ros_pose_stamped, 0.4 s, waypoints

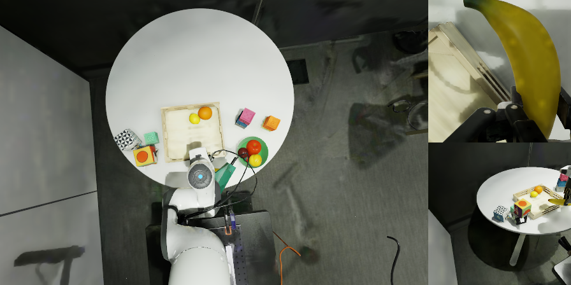R 438 -27 115, 2 0 -100, -79 61 -2, 36. Camera 465 -69 1020, 10 -2 -100, -11 -99 1
pose: {position: {x: 0.4381, y: -0.0275, z: 0.1145}, orientation: {x: -0.440, y: 0.898, z: -0.007, w: 0.009}}
gripper: {position: 0.0357}

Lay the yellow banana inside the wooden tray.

pose: {position: {x: 0.5538, y: 0.0054, z: 0.0776}, orientation: {x: -0.402, y: 0.916, z: 0.002, w: -0.001}}
gripper: {position: 0.0000}
